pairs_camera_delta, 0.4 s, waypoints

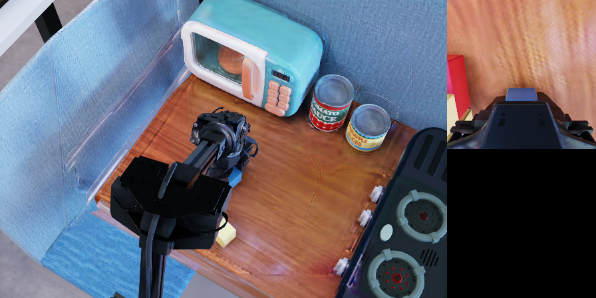R 9 42 933, 0 48 88, 72 -61 34, 29. Camera 870, 0 -47 -88

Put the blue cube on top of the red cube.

position x=-3 y=-43 z=-81 rotation rx=+0.8 ry=+0.1 rz=+0.2 grip=-12
